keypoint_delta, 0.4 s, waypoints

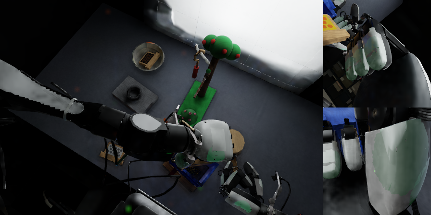R 243 691 74, 7 68 73, 100 -1 -9, 32, tips 34 101 73, 35 44 78, 22 75 8, 38 73 -4, 53 71 -16. L 107 570 77, 7 88 -46, 99 0 15, 83, tips 22 -126 81, 23 -19 85, 19 -74 16, 36 -73 4, 52 -73 -8. Camera 740, 0 93 37, 100 0 0

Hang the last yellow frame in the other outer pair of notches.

R498502498493499502505500501t500499500i500501500 L498523496490502508526502500t500500500
